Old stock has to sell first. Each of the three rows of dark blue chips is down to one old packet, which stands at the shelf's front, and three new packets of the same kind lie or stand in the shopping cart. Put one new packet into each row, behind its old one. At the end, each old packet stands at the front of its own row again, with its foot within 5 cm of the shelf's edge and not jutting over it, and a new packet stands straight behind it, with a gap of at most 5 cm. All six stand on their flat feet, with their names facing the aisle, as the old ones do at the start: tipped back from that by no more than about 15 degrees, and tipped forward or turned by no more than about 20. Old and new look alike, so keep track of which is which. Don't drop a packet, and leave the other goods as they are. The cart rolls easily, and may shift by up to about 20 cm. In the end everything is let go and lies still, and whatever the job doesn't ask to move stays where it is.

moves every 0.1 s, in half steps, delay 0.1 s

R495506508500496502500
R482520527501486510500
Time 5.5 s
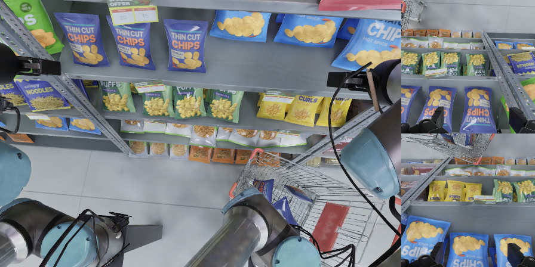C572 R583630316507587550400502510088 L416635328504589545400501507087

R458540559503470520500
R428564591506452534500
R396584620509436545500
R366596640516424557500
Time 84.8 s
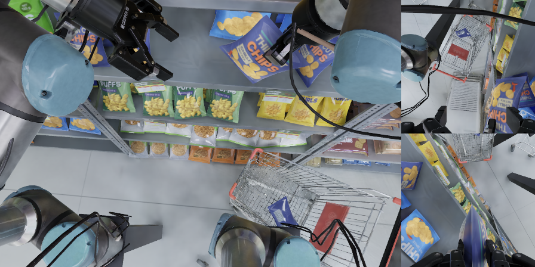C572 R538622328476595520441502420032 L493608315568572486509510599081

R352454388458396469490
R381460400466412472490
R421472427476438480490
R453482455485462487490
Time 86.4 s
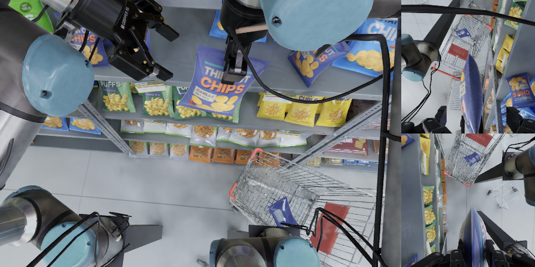C572 R516615311490599489489488401032 L493608315568572486510511599081

L520538497491500491500
L522540494491500491500
L522540494489500491500
L524540494491500491500
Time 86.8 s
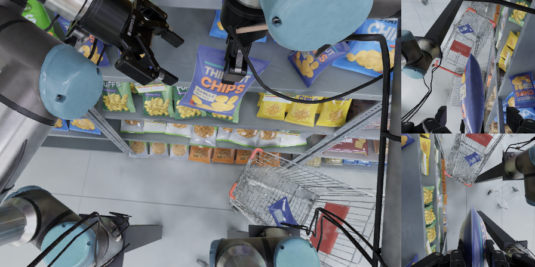C572 R516615312489599489488488401032 L495612315571569483510513599081

L526540494491500493500
L528540494493500492500
L529540492494500494500
L531540492494500494500
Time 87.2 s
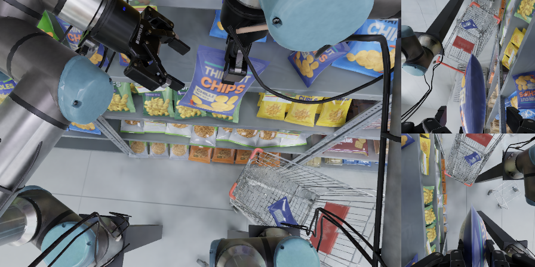C572 R516615312489599489488488401032 L498617314573566481510516598081

L529538492496500494500
L531536490496502496492
L533536490498502496492
L535534489498502498492
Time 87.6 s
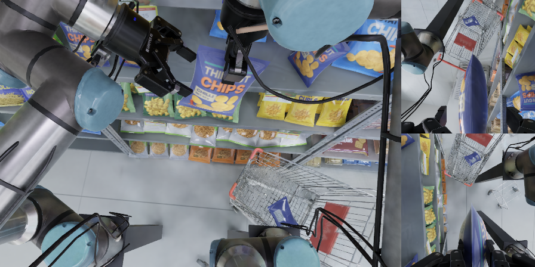C572 R516615311489599489488488401032 L502622313574564480511518598081

L537534489
L537532489
L537532489
L529526492500500500460
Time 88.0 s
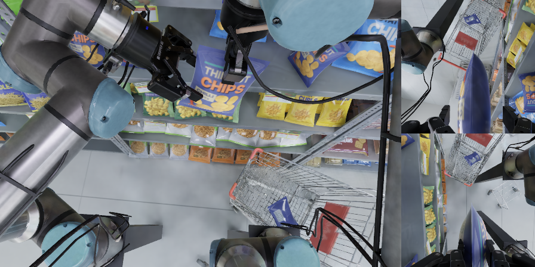C572 R516615311489599489488488401032 L506626312575563479512519598074

L522520494500500500460
L514514497500500500460
L508508497
L504504498500500500460
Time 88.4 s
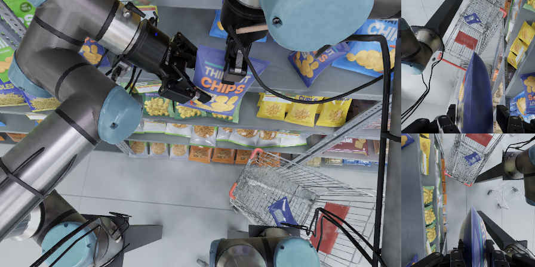C572 R516615311489599489488488401032 L509628311575563479512519598054

L504504500500500500460
L502504500500500500460
L502502500500500500460
R498498500500500504525 L502502500500500500460
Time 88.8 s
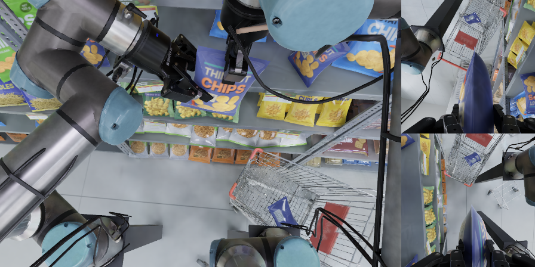C572 R516615311490599489488488401031 L509628311575563479512519598048

R498498500501502508525
R508494499502504522525
R516492501503506538525
R528490500503508548519
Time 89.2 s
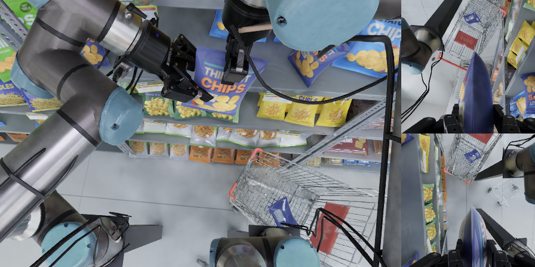C572 R516614312486598489488488401045 L509628311575563479512518598048

R532488502504510556500
R534486502506510562500
R532484502507510564500
R528486502507510564500
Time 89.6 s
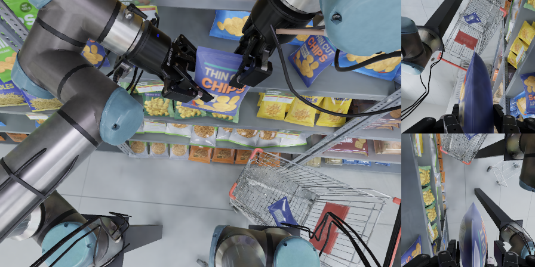C572 R520613311464593491488486402056 L510628311575563479512519598048

R524488502507510564500
R516490503507512564500
R510492503507512564500
R506494504507512566494
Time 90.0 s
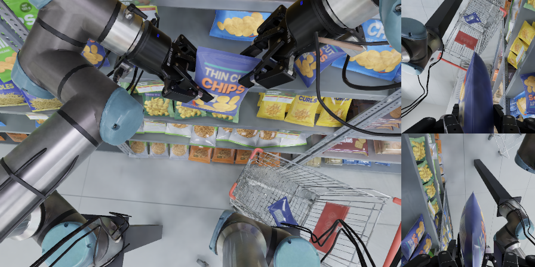C572 R522612311440580495488485402056 L510628311575563479512519598048

R502496504507512566494
R500496504507512566492
R500498504505512566490
R500498502505512564495
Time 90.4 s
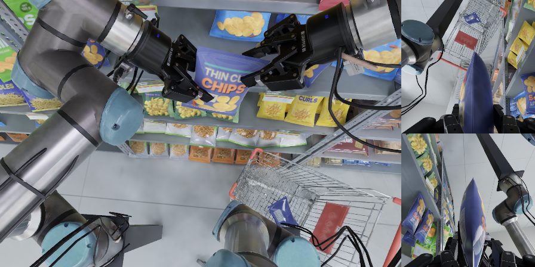C572 R523611312420561500488484402050 L510628311575563479512519598048

R500498502505512564500
R500498504505512564500
R500498504505510564500
R502496504505510566500
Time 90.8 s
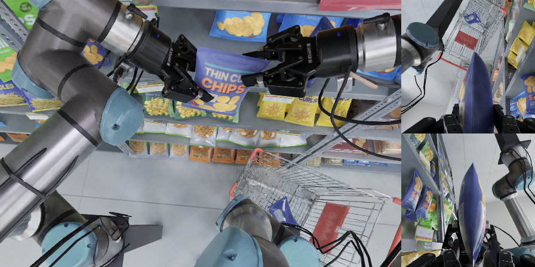C572 R522611312407537504488483402046 L510628311575563479512519598048

R502496504505510566500
R502498502504510550460
R502498502502508534460
R502500502501506518460
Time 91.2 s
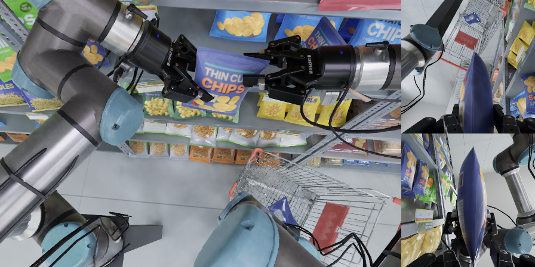C572 R522610312401512508489482402046 L510628311575563479512519598048

R502500502501502510490
R502500502500502504468
R502500500500500502480
R502500500500500502482
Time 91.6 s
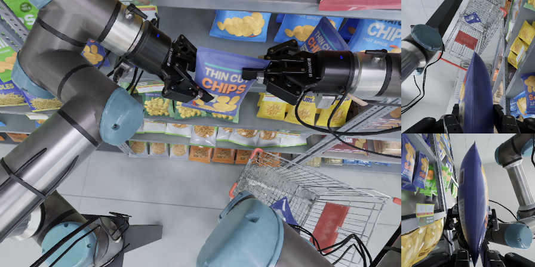C572 R522610312401506510489482402018 L510628311575563479512519598048

R502502500500500500483
R500502500500500500483
R500502500500500500484
hold
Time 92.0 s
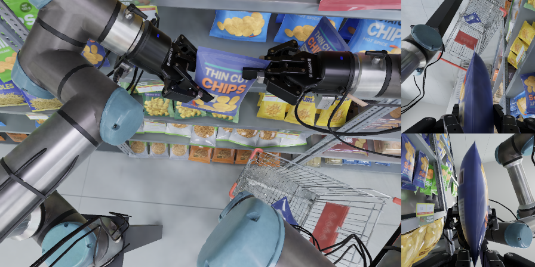C572 R522610312401506510489481402016 L510629311575563479512519598048

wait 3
L498498500500500500530
L494496500500500500530
L486488503500500500533
L478480506500500500533
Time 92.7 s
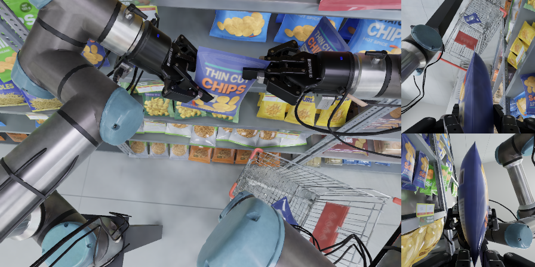C572 R522611312401506510489482402016 L509629311575563479512519598051

L471474508500500500525
L467470508500500500511
L465470509
L465470509
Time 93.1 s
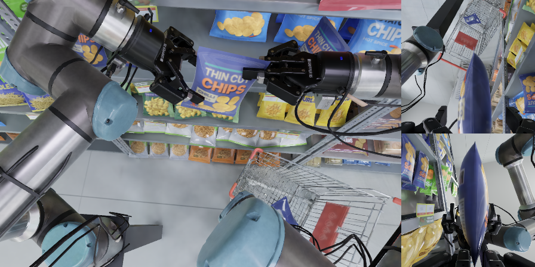C572 R522611312401506510489482402016 L506626312575563479511519598080

L467468508502500502500
L467466508
L469464508504500504500
L469464508504500504500
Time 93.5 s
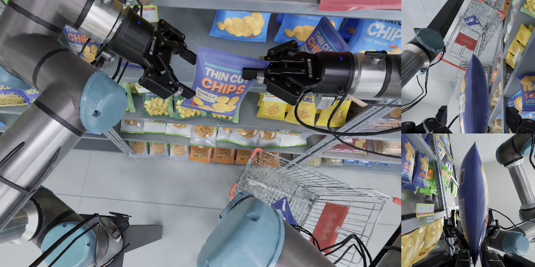C572 R522611312401506510489481402016 L502622313574563479511518598080

L471464508504500506500
L472468506504500506500
L476470506504500504500
R500498500 L480474505504500504500
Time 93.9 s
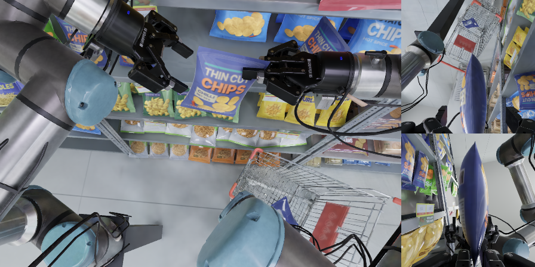C572 R522610312401506510489481402016 L499618314573565480511517598080

R500496500 L482474503504500504500
R500496500 L484476503504500506500
R500494500 L486478503504500506500
R500494500 L488480503504500506500
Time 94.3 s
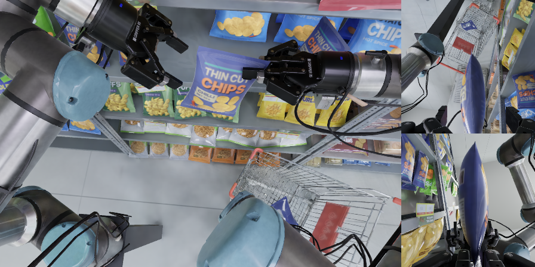C572 R522610312401506510489481402016 L497615315572567482511515598080

R500494500 L490482503504500504500
R500494500 L490484503504500504500
R500496500 L492484503
L492486501504500504500
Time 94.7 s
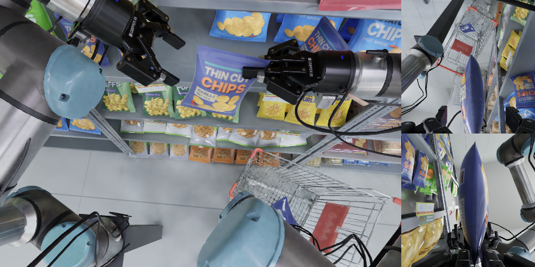C572 R522610312401506510489481402016 L495613315571569483510514598080

R500496500 L492488501
L492488501
L494490500
L494490500502500502500
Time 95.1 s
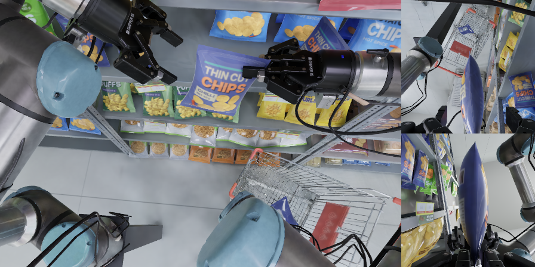C572 R522609312401506510489482402016 L495611315570570484510513599080

R500498500 L496492500
L494492502
L496492502502500502500
R502498500 L496492502
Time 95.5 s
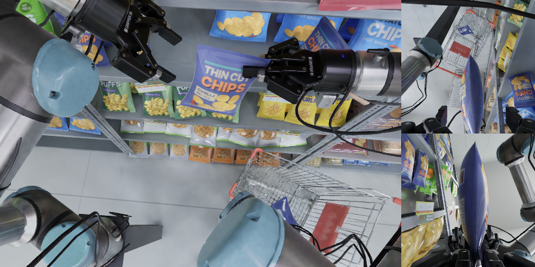C572 R522609312401506510489482402016 L494610315570570484510512599080

L496492502502500504500
L496494500
L496494500
R500498500 L496494500
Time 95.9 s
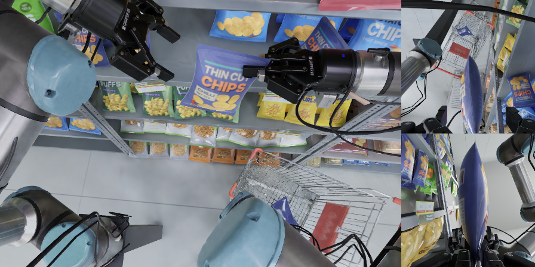C572 R522609312401506510489482402016 L493609315569571485510512599080

L496494500
L498496500
hold
hold
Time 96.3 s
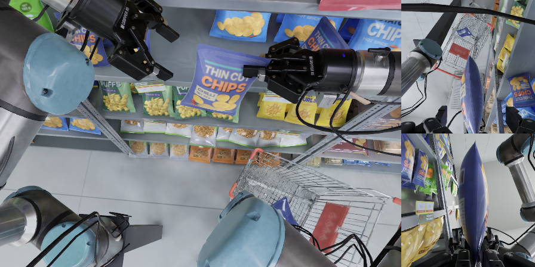C572 R522608312401506510489481402016 L493608315568571485510511599080

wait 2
R502506504
R505520516498502498490
R511544535494504496490
R516572557492508495490
R520600579487510493490
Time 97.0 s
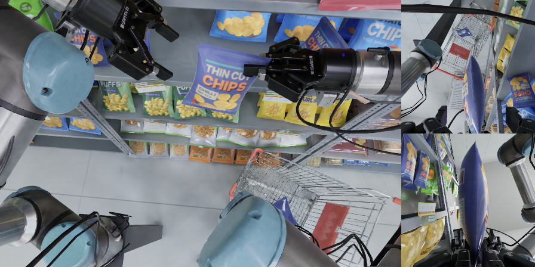C572 R523610314401507511488481403015 L493608315568571485510511599080

R521624599485514491490
R520644615483516491490
R519658625483518493490
R513666631484520495490
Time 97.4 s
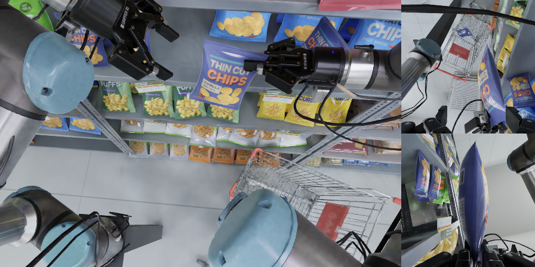C572 R526624325402511516482476405015 L493608315568571485510511599080

R505668632484522497490
R499666626484522499490
R490656619484522503490
R484644607486520505490
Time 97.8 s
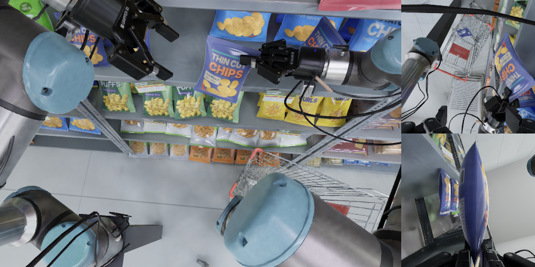C572 R527644341404514524473470409015 L493608315568571485510511599080

R479630596488520507490
R476612580491518509490
R475594566493514509490
R477574550493512509490
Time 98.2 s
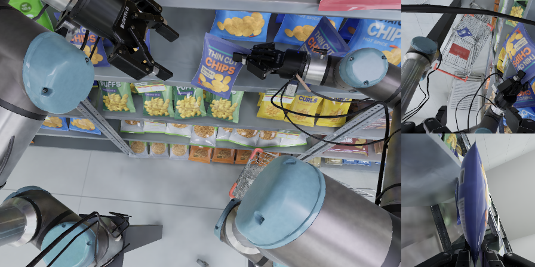C572 R525660353406513531466465413015 L493608315568571485510511599080

R480552533494508506490
R485534521496504504490
R491520511
R494512504
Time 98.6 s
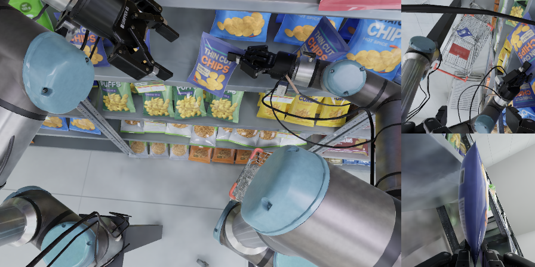C572 R523667358407511534464462415015 L493608315568571485510511599080

R496506502
R498504500
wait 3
R498500502
R493500515500498498490
R486500531500494496490
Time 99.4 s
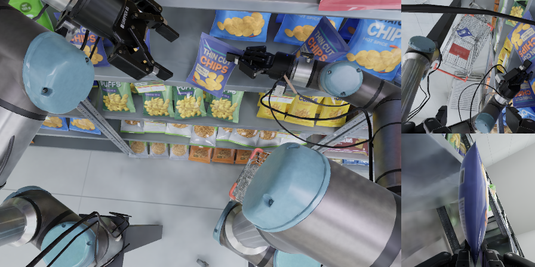C572 R522669359407511534464461415015 L493608315568571485510511599080

R474500554500490494490
R461500575501486492490
R445500594501482490490
R426498612503480488490
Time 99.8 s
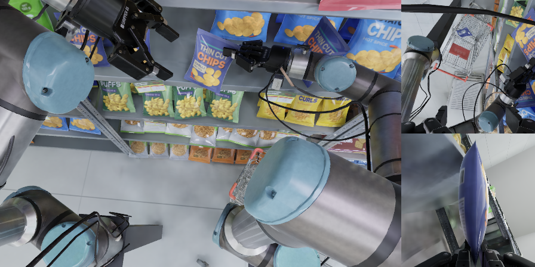C572 R520669364406513531466462414015 L493608315568571485510511599080

R406498623503478486490
R385496630503476486490
R365494632505476486490
R345494627505478488490
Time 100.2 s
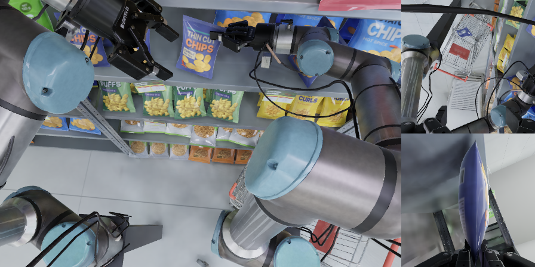C572 R509669378404518522472464411015 L493608315568571485510511599080

R330492616507478489490
R319492603507480491490
R314492587508480493490
R316492569508482495490
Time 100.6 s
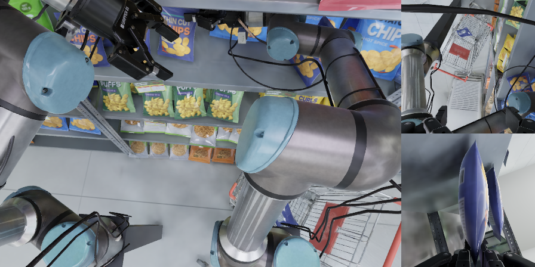C572 R490668393403522514479467408015 L493608315568571485510511599080

R325492553508484497490
R344492537508488499490
R369494525506490500490
R405496515504492500490
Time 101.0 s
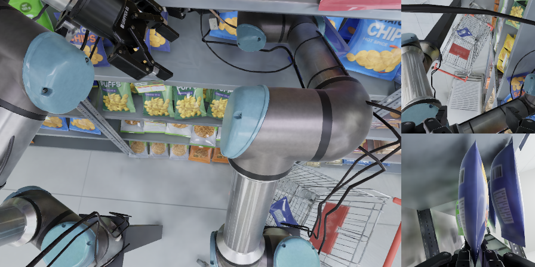C572 R469667400403523508485470406015 L493608315568571485510511599080

R438498508
R466498504
R482498503
R492498503
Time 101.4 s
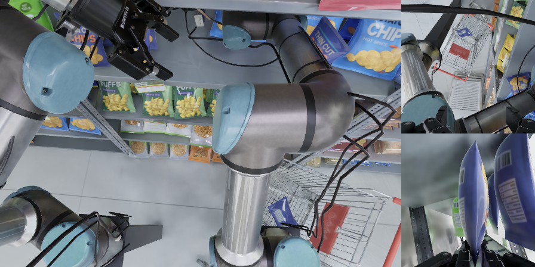C572 R460667401403523505488472405015 L493608315568571485510511599080

R496498502
hold
hold
hold
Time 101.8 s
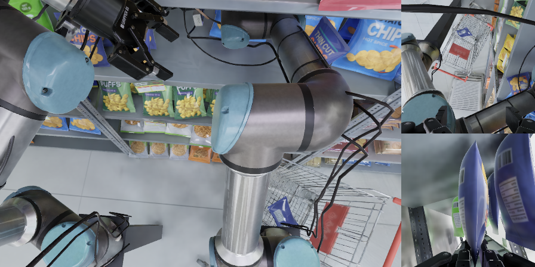C572 R459667402403523505488472405015 L493608315568571485510511599080

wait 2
R502506500496500502490
R502512500492498503490
R502514500492498503515
R502514500494498502515
R502510500496498502515
R502506500498500500515
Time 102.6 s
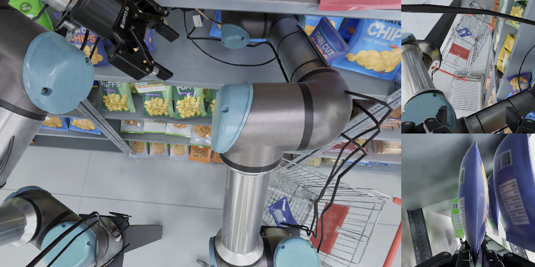C572 R459668402403522504489469405018 L493608315568571485510511599080

R502502500498500500509
hold
R512494501500502500500
R522488500504504502500
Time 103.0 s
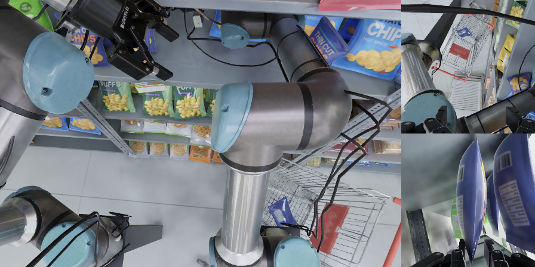C572 R459669401403522504489469406030 L493608315568571485510511599080

R532482500506508502500
R538474499508508501500
R538472499508510501500
R540470499508510501500
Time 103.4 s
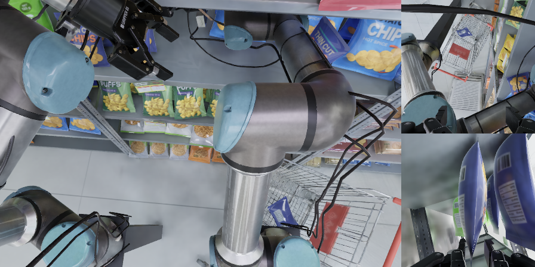C572 R462668402403522506487470405030 L493608315568571485510511599080

R540470499508510501500
R542470497508510501500
R542470497508510501500
R540470497508510501500
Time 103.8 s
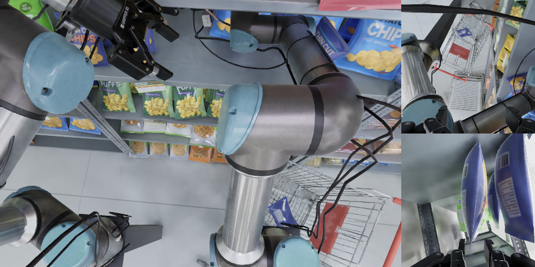C572 R467665402403521511483473405030 L493608315568571485510511599080

R530476498506508502500
R520484499504504500500
R512490497
R506492498
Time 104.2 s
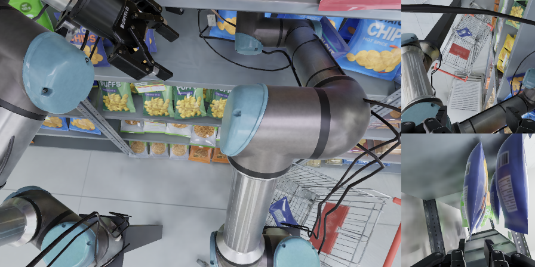C572 R470662402403520515480475405030 L493608315568571485510511599080

R504496498
R502496498
hold
hold
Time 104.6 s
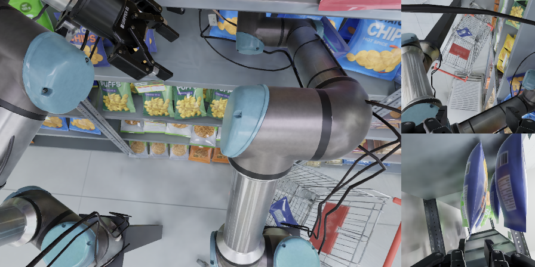C572 R471661402403521515480476405030 L493608315568571485510511599080

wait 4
R508502501498502500500
R530506500492506501500
R562512496484512499500
R601520487472518498500
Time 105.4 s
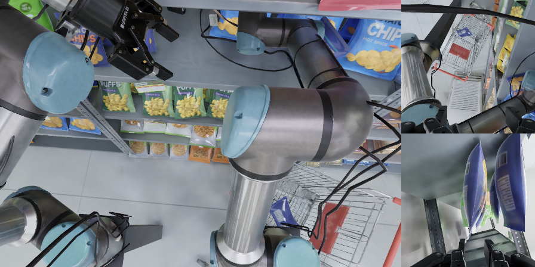C572 R472661401403521516479475405030 L493608315568571485510511599080

R641530474460524499500
R671540454448530500500
R694548430440534500500
R704556401432538503500
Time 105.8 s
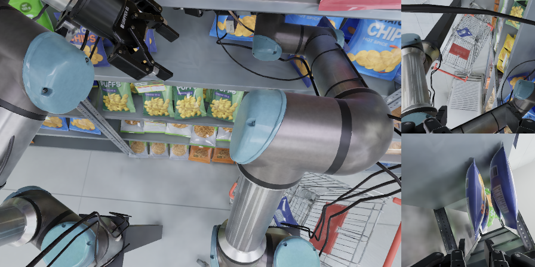C572 R488665399405524521471461413030 L493608315568571485510511599080

R703562371426538507500
R691566344423540512500
R672566321423538518500
R645564307425538521500
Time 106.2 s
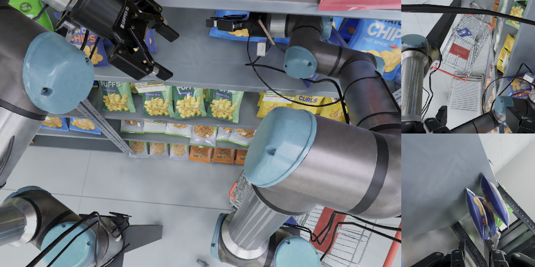C572 R513672385409530528459437434030 L493608315568571485510511599080

R614558301428536525500
R584552306434532527500
R557544319440528528500
R537534341450524526500
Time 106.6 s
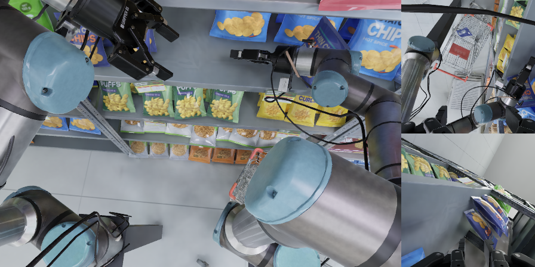C572 R528679362411531533458417463030 L493608315568571485510511599080

R521526370460520523500
R509518405471514518500
R504510440483508511500
R502506466490504507500
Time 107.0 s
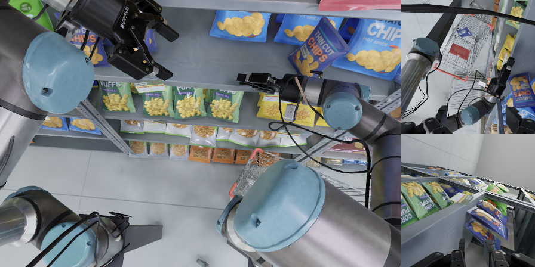C572 R532682345411528535464408482030 L493608315568571485510511599080

R501502482494502504500
R499502492
hold
hold
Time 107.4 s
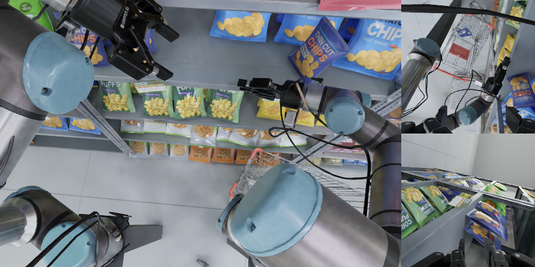C572 R532683342411527536466407486030 L493608315568571485510511599080

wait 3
R508512499496502500500
R529548492482504501500
R561600478462506505500
R591660453438508508500
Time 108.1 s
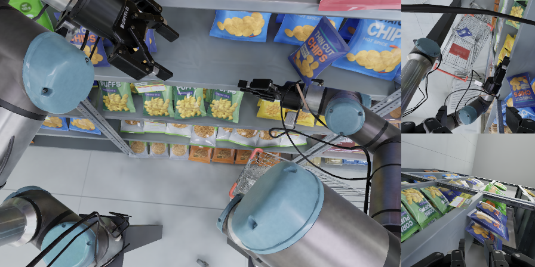C572 R533685342411528535467406489030 L493608315568571485510511599080

R617714422417512514500
R597680429429510511500
R601706397415512516500
R596724361403514521500
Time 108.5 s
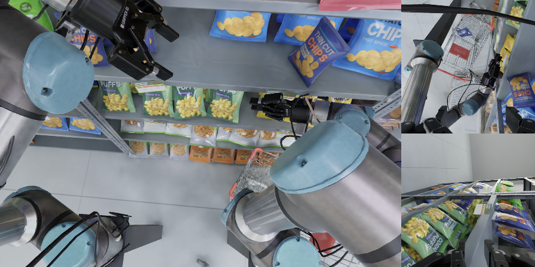C572 R545706335411533530471406517030 L493608315568571485510511599080

R574680380421512518500
R565696347409512522500
R547696318402512525500
R531654349419508522500
